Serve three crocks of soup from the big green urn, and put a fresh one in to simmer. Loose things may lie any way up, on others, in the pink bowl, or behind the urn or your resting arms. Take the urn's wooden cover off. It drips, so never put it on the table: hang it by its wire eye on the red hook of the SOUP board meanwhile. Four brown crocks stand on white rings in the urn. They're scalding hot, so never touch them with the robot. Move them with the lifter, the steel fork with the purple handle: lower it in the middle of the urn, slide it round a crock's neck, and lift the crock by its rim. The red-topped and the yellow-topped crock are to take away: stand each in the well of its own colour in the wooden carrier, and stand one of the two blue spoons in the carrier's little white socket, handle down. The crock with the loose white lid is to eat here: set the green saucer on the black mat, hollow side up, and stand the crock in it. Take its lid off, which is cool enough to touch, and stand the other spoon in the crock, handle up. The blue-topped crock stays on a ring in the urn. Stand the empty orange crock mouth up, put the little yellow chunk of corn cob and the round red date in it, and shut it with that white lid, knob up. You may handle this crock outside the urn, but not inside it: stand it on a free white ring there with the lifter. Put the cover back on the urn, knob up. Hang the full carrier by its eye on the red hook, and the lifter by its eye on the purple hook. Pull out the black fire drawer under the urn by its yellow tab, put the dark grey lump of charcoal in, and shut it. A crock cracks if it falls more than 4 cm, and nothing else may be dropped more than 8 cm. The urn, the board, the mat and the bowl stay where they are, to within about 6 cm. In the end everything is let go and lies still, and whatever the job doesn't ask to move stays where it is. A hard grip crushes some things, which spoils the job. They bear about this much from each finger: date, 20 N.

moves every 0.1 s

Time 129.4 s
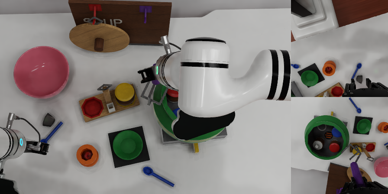C571 R506683327487591538405500469020e569602289 L436720295505598518403501523032e388625254

R539494503500509499490
R525496502500506500490
R525503503500506500490
R531507502500508500490
R538509503500509500490
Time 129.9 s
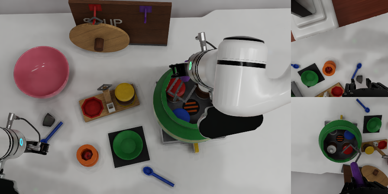C571 R522683328493591540402500482020e579601287 L436720295505598518403501523032e388625254

R531518503500507500490
R525527503500507500490
R516525501499504500490
R507525500
R502525500
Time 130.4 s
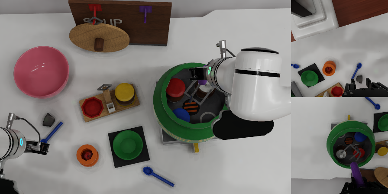C571 R531695329496592540401501490020e584607286 L436720295505598518403501523032e388625254

R500524498
R499520499
R499516499
R500513499
R500511499
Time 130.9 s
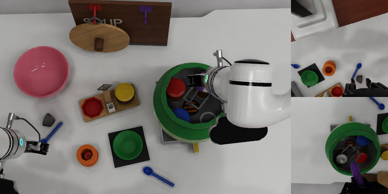C571 R531703329496592540401501489020e584612287 L436720295505598518403501523032e388625254

R500509500
R500508500
R500507500
R500507499
R500508500
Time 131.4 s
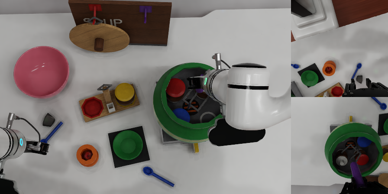C571 R531706329496592540401501489020e584614287 L436720295505598518403501523032e388625254

R500506500
R500502500
R499501500
hold
R502501503
R505501506
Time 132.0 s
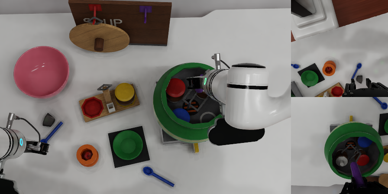C571 R531707330496592540401500489020e584615287 L436720295505598518403501523032e388625254

R507501507
R507500507
R507500507
R507501507
R507501507
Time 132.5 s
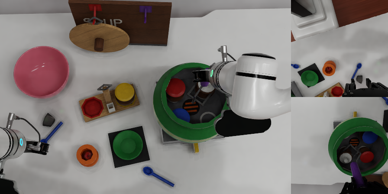C571 R535707334496592540401501489020e586615286 L436720295505598518403501523032e388625254

R507501507
R507500508
R507500508
R506500507
R506501507
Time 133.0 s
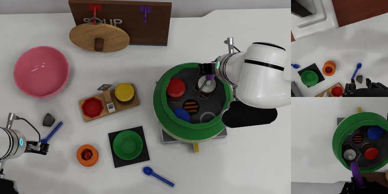C571 R538707338496592540401501489020e587614285 L436720295505598518403501523032e388625254

R504499504
R502498501
R500495500
R500493500
R499491500
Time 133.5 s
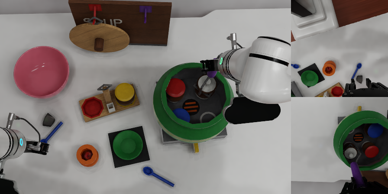C571 R538705339496592540401500490020e588613285 L436720295505598518403501523032e388625254

R499490499
R490487489
R482485479
R483475483
R490466491
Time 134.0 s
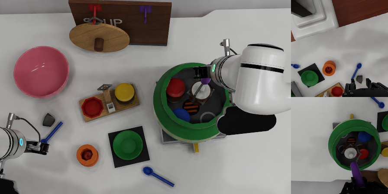C571 R533696332496592539401500490020e586607285 L436720295505598518403501523032e388625254

R497460498
R499460500
R501459502
R500459501
R501476501
